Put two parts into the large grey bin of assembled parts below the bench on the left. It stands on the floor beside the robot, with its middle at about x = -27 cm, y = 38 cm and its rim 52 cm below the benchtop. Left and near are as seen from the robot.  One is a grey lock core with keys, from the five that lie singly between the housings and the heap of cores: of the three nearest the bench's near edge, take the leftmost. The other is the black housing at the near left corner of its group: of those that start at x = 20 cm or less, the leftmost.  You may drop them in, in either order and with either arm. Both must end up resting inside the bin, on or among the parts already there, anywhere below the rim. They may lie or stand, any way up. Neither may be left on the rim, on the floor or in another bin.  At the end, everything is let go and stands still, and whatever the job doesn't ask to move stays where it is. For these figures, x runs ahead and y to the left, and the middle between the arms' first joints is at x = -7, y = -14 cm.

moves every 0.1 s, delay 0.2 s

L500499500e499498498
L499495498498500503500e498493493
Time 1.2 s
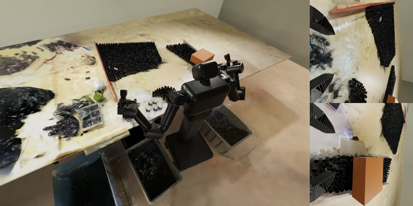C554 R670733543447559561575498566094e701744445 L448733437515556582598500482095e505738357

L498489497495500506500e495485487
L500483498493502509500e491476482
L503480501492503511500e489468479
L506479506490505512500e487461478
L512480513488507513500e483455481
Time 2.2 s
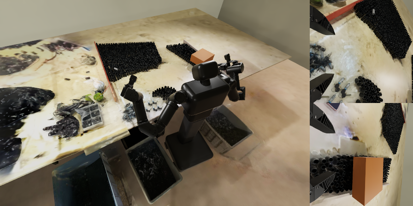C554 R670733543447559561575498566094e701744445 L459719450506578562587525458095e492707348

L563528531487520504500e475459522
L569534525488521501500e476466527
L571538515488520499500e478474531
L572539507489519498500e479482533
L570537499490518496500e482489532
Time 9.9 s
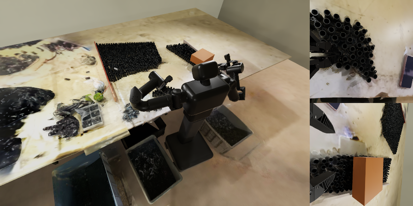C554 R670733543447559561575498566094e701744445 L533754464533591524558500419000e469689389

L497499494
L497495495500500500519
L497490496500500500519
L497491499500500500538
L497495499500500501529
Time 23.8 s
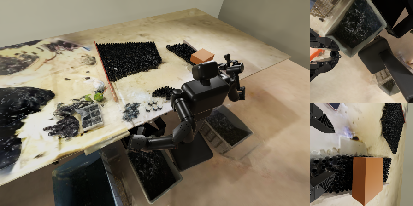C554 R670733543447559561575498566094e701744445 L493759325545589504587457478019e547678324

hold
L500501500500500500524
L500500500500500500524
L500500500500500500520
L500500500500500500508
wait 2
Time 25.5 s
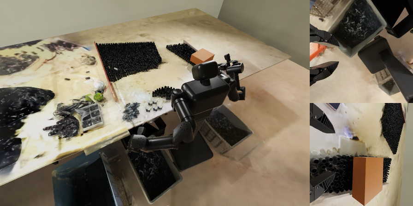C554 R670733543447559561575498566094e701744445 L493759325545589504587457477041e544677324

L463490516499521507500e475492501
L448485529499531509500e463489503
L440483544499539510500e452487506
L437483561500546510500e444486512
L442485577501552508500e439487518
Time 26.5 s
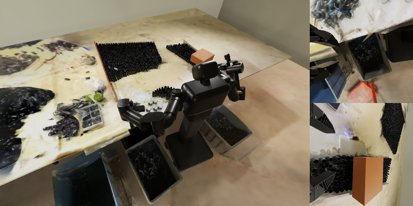C554 R670733543447559561575498566094e701744445 L455750385502597478492478403041e502671340

L534508580507552493500e455512544
L539508566506546492500e463515542
L540506551505540492500e471515538
L536506537504532493500e478514531
L527504525503523495500e486511523
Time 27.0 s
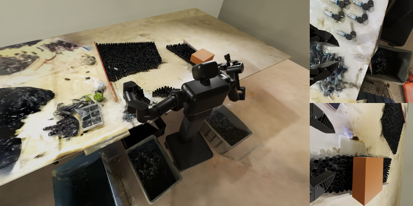C554 R670733543447559561575498566094e701744445 L475754425501600491414496448041e480676360

L516502514502514497500e492507514
L506501505501506499500e497503505
hold
hold
hold
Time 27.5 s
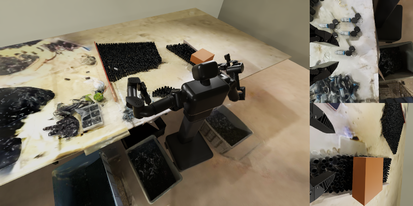C554 R670733543447559561575498566094e701744445 L480755429503600492407500464041e475680368

hold
L502505500500503500489
L504511499500506500489
L505514499500507500492
L503508499500504500500
L502508500
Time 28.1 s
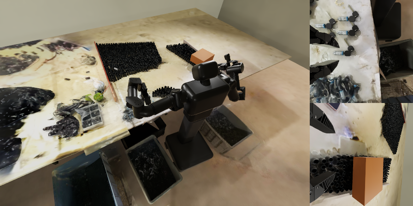C554 R670733543447559561575498566094e701744445 L482759429502600492404500471031e475681368

L500512500
L501511500
L501509500
L501511500
L501509500
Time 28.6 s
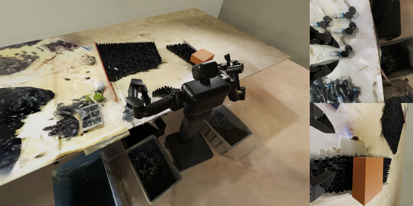C554 R670733543447559561575498566094e701744445 L482764429502600492404500471031e474682369

L501506500
L500503501500500500469
L500501501500500500469
L500500500500500500479
L500501500500499500487
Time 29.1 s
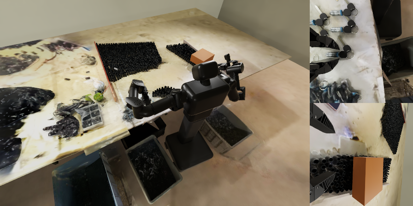C554 R670733543447559561575498566094e701744445 L482766429502600492404500472014e474683369

L500500500500499500487
L500500500500500500487
L500494499
L500488499
L499485499
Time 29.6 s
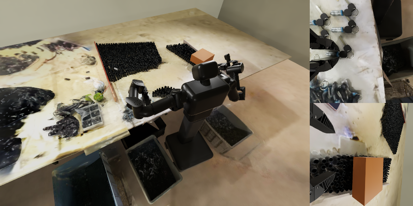C554 R670733543447559561575498566094e701744445 L482764429502600492404500472014e474682369

L499486499
L498491499
L499491498
L500487497
L500485496
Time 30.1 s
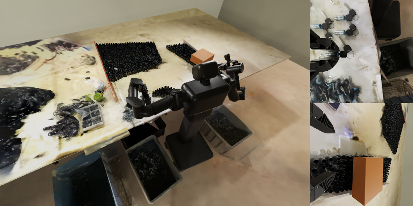C554 R670733543447559561575498566094e701744445 L482759429502600493404500472014e475681368

L500486496
L500486496e503488497
L500486496e503487497
L500486496
L500490497
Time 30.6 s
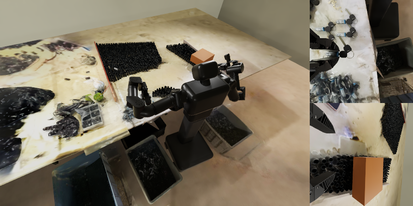C554 R670733543447559561575498566094e701744445 L483752427502600493404500471014e476677366

L499495498
L500498499
L500499499
hold
hold
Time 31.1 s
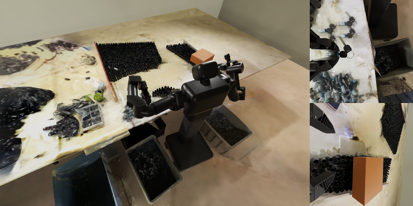C554 R670733543447559561575498566094e701744445 L483749426502600493404500472014e478675364

L493500497500497501490e502499497
L476498487500491504490e507496489
L454496471499483509490e515493477
L438494451499475512490e524494466
L433495428499467513490e534499457
L439501404500461511490e543507451
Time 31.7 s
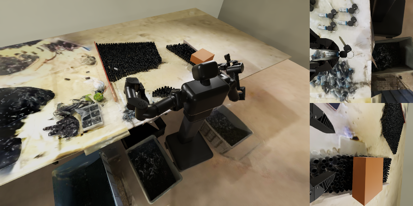C554 R670733543447559561575498566094e701744445 L462748410490599490417487446014e487675353

L457513383501457508490e551519449
L485531370501455503490e557532452
L519552371502455497490e559543460
L551572387504457491490e559552470
L576585411505462487490e557556481
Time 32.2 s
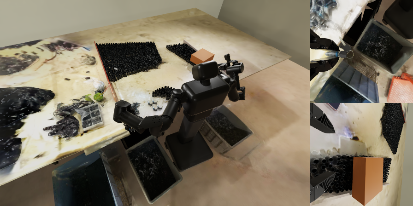C554 R670733543447559561575498566094e701744445 L449759355491598482472480406014e508684334

L589589442506469485490e551554491
L588581469506475484490e542548499
L573563489505483486490e530538504
L545538498504490492490e518523504
L518515502502496497490e508509502
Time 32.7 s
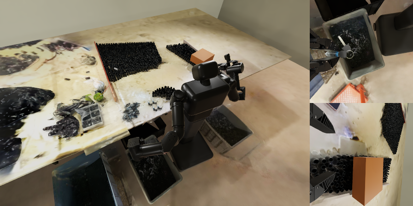C554 R670733543447559561575498566094e701744445 L490800325525597493520488403014e531707326

L504503501
L500500501
hold
hold
hold
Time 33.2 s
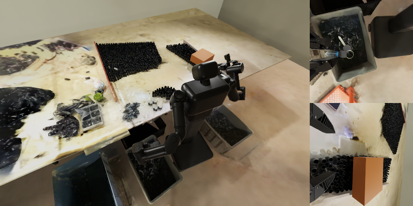C554 R670733543447559561575498566094e701744445 L493802325526596494522488403014e534711327

L500500500500500500534
L500500500500500500534
L500500500500500500529
L500500500500500500512
hold
hold
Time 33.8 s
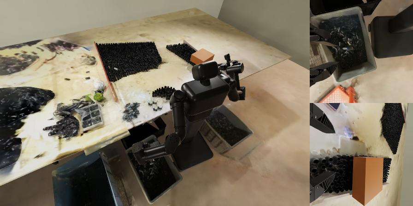C554 R670733543447559561575498566094e701744445 L493802325527596494522488403046e534711327

hold
hold
hold
hold
hold
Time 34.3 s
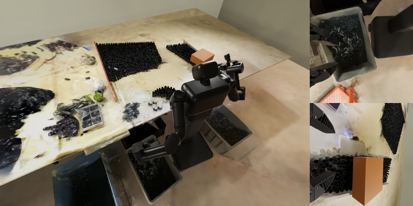C554 R670733543447559561575498566094e701744445 L493802325527596494522488403046e534711327

hold
hold
hold
hold
hold
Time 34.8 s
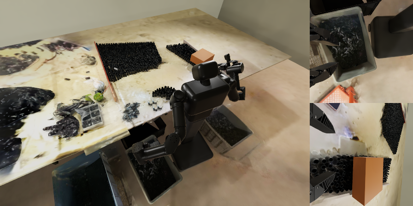C554 R670733543447559561575498566094e701744445 L493802325527596494522488403046e534711327

hold
hold
hold
hold
hold
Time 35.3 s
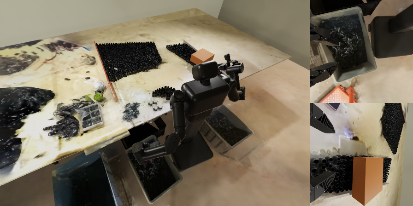C554 R670733543447559561575498566094e701744445 L493802325527596494522488403046e534711327

done
